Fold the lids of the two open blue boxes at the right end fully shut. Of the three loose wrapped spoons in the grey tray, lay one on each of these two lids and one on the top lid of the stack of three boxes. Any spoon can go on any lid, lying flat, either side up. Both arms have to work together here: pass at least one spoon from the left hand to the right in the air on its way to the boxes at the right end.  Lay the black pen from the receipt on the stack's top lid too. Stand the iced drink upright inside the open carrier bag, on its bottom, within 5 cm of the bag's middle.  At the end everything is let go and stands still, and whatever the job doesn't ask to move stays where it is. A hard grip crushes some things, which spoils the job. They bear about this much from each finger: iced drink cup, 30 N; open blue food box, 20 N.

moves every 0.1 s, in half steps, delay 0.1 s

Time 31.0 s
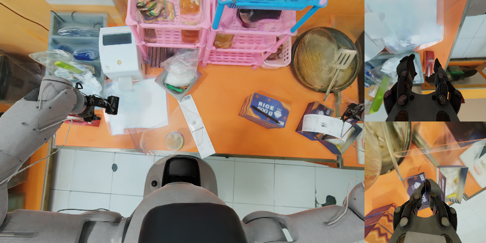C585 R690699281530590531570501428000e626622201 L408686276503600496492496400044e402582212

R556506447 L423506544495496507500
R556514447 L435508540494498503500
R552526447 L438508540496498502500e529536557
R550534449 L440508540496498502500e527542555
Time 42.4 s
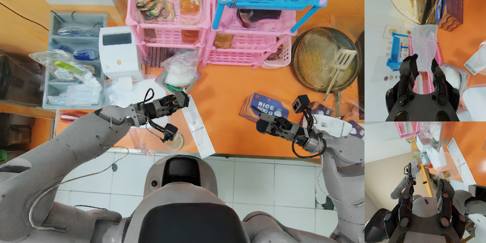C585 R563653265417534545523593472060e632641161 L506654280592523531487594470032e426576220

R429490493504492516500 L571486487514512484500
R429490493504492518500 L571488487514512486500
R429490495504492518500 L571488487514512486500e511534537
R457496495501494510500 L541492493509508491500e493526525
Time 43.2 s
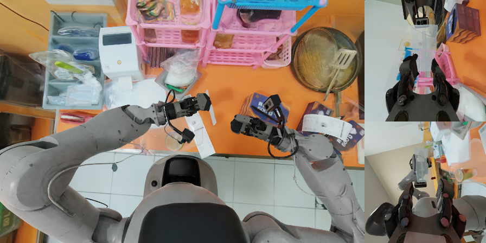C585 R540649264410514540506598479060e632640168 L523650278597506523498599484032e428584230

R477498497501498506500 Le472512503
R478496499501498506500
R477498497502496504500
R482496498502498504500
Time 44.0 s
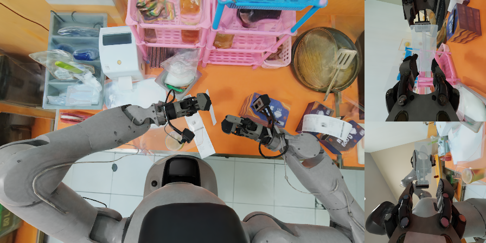C585 R533648263408507538500598481060e633640173 L523650278597505523498599484032e422587230

R488500500500500504500
R494498499 Le478512503
Le478512503
hold
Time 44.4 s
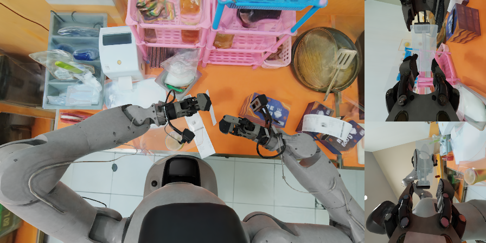C585 R531647263408505538498598481060e633640174 L523650278597506523498599484032e421587231

hold
hold
R481498510502500498500
R463498523
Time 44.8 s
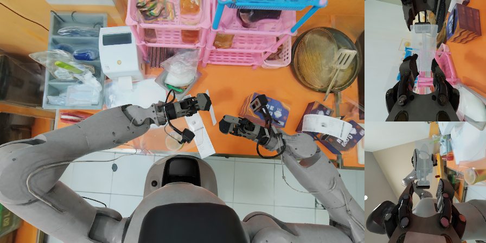C585 R531647264408506538498598481060e633639175 L523650278597505523498599484032e420588231

R462496517
R471498510
R485498506502498500494 Le482510502
R494498503502498500494 Le482510502
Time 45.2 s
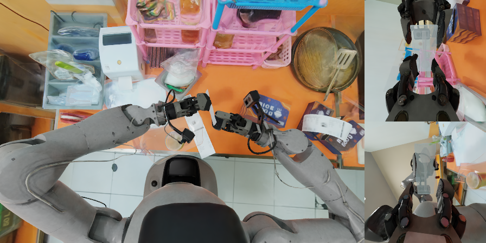C585 R525647267408506538499598482060e632639182 L523650278597505523498599484032e420588231

R500498502502500500488
R500498500500500500488
R500500500500500500488
R500500500500500500488
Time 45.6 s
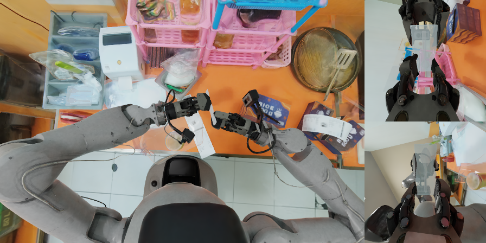C585 R524647267408506538499598482044e632639183 L523650278597505523499599484032e418589231

R500500500500500500488
R500498500500500500488
R500498500500500500488
R500498500500500500494
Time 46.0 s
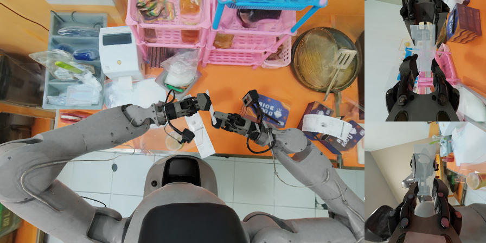C585 R524647267408506538499598482035e632639183 L523650278597505523498599484032e418589231

R500498500500500500494
R500498500500500500494 L500502500498500500525
R500498500502500500504 L500502500498500500525
L500498500500500500516
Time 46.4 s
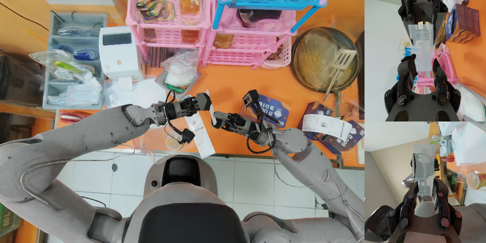C585 R524647267408506538499598482035e632639183 L523651278597506523498599483046e418589231

hold
hold
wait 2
R527506505505496493500 L471498496
R551512508511492489500 L442496489
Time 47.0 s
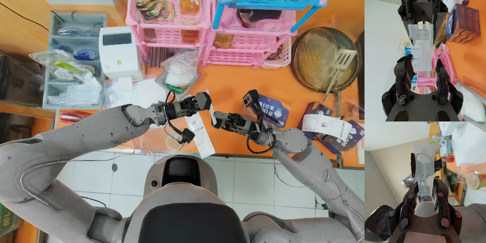C585 R524647267407507536501599484035e632639183 L522650277597506523498599484055e416589230

R565516518516492482500 L429504495495494505494
R560518515519490475500 L429510499491490509494e438496457
R558516515521488475500 L432514503488488514488e441494451
R558516513521488475500 L430514507484484516489
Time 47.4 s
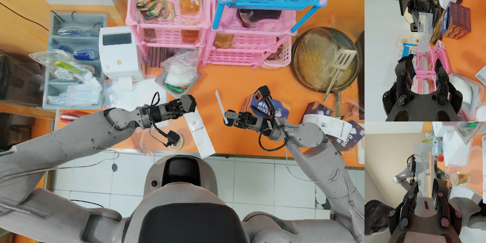C585 R536652268406517530516599496035e632638181 L509652276596512526494597478049e406588223

R558518515523488475500 L430516507482484516493
R558516513523486477500 L430516507484484516500
R556516513521486475500 L430516507484484516500
R556516513521486475500 L430516507484484516500
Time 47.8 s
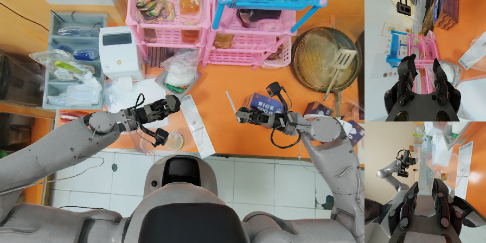C585 R548656269407530523534593515035e632638182 L495656277590528534485592464040e399584213

R554514513523486475500 L430516507484486516500
R554516513521488475500 L430518505482486516500e480492454
R552514512521486475500 L430516507484484516500e483492458
R552514510523486475500 L431516509486484516500
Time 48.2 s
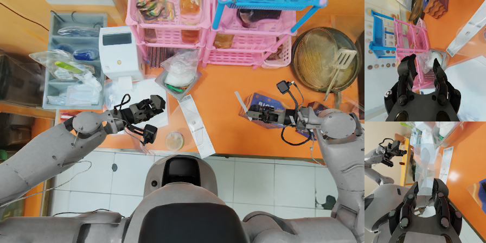C585 R559661271412544519548581534035e632637184 L480661278582544538478584450040e396581203

R550512510523486477500 L430518507484484516500
R550514510521486475500 L428518507482484518500
R556516513521486475500 L429516509484486518500
R560516513521486475500 L429516509484486518500e503490479
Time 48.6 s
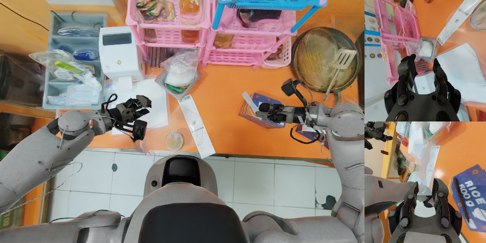C585 R570665272420557518557564552035e632636185 L466665278571558539475573437040e397578197

R562518512521488475500 L429518509484484518500e502492484
R560518513523486475500 L431516511484484516500
R560518513521486475500 L429518509484484518500
R560516511521488475500 L429518509484484518500
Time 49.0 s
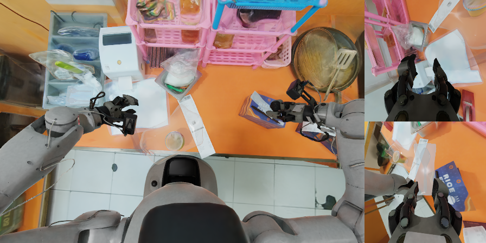C585 R583670275429568520560543567035e632636186 L452669279559572537474561425040e398576195

R558514511521486475500 L431518509482484518500
R558514511521486477500 L431520509482486518500
R556516511521488477500 L429522509484486518500e506500513
R554516511521488477500 L427522509482484518500e504504516
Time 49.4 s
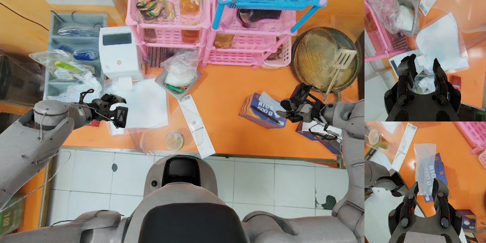C585 R595674277441577524558520579035e632636185 L438673280545583533475547415040e402574196

R547522508520488479500 L427520511482484516500
R541530507516490482500 L427522511484486518500
R522520501507496491500 L455514508491492511500
R506534499 L456514505489490511500
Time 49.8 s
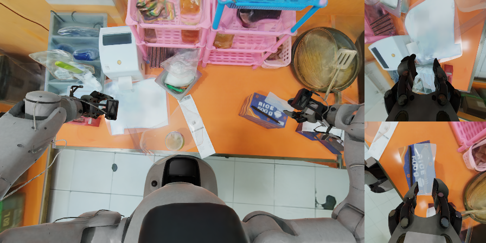C585 R605679279450581530553501585035e632637183 L425677282532591526479534408040e404574201

R502556500 L438520508484486516500
R501546494 L427522511482486518500
R499518494 L427522511482486518500
L429524511482486518500
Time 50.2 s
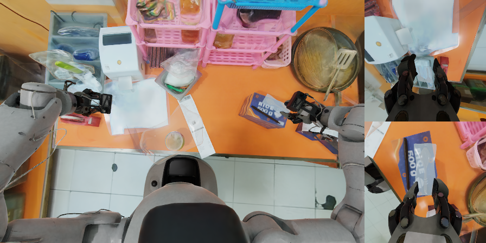C585 R605686278450581530553500585035e632638182 L413680283521596518485521403040e407575207

L429524511482486518500
L431524511482484518500
L433524512482484518500e538524562
L439526512486490516500e535528558
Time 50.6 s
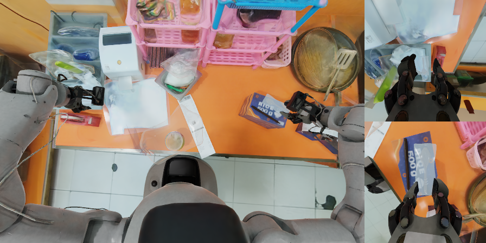C585 R605686278450581530553501585035e632638182 L399685286508600506494507400040e410579216

L445526509489494511500
L454522506493494507500
L474514505497496504500
L482514504e523512525
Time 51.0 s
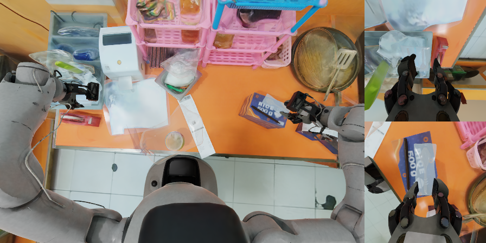C585 R605686278450581530553501585035e632638182 L390689288501600500499500400040e414584225

L482516504e528514527
L476516501
L482512502
L486510504
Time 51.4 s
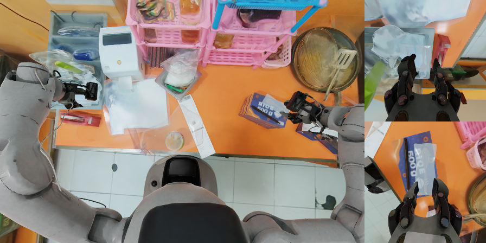C585 R605686278450581530553501585035e632638182 L387692288500600500499500400040e417587228

L488510503e516512516
L488510503e521512520
L484508502
L486508502
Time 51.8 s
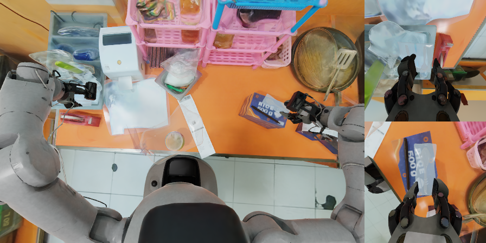C585 R605686278450581530553501585035e632638182 L385694289501600500499500400040e418589231

L492504501
L496502499e509504507
Le511502505
hold
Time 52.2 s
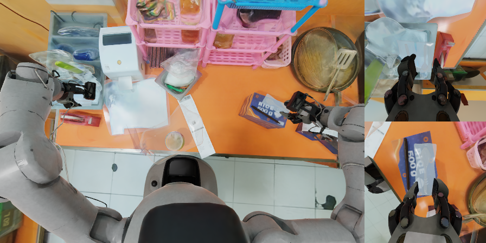C585 R605686278450581530553501585035e632638182 L384695289501600500499500400040e419590232

hold
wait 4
R502508500 L500508500500504500500
R502516500 L502518500500508500500
R500518498 L504522500
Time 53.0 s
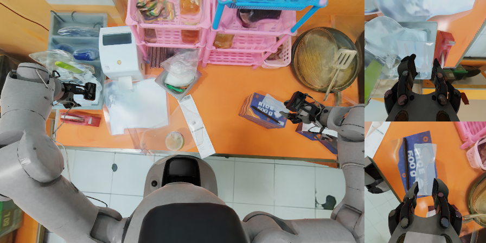C585 R605687279450581531553500585035e632638182 L384696289500600500497500400040e419590232

R500514500 L504520498
R500508500 L502516498e511510511
L502512500e514510512
R500500500500500500518 L498508496498500500494
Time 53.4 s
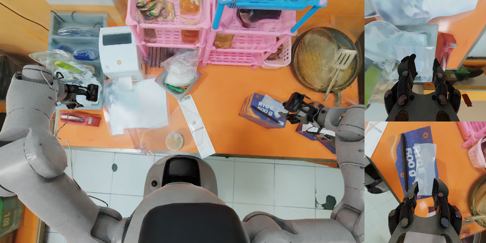C585 R605690278450581530553501585035e632638182 L384699290500600500496500400040e420592234

R500498500500500500518 L498502500500500500494
R500498500500500500512 L498500502500500500488
L500498500500500500488
L500500500500500500488
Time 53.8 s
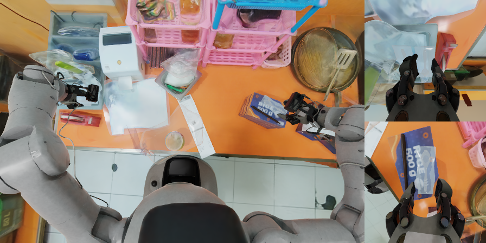C585 R605690278450581530553501585052e632638182 L384700289500600499495499400032e421593235

L500500500500500500494
L500498500500500500494
R498460500 L502458500500500500494
R494420501 L506418499500500500504
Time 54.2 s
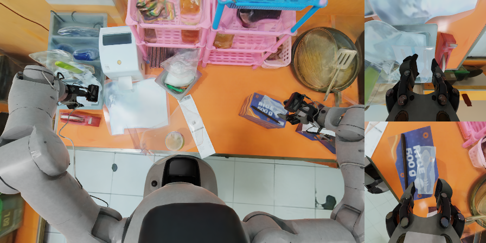C585 R605689278450582530553502585052e632638182 L384699289500600499496499400031e421592234

R477420507495502509508 L526420501509504495500
R462446505486506516508 L544446495515510488500
R454470502478508517505 L557462487514510486500
R448480502476508519500 L563464488514510486500
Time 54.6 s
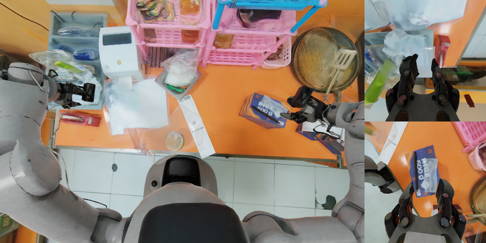C585 R600676278444579525555513582059e632636185 L390686288505600505491506401031e423583227

R464490502485504512500 L547476492509508491500
R472494500487504510500 L549480492511508489500
R466492498482506514500 L563480490514512486500
R462492499482504514500 L569478487514512484500
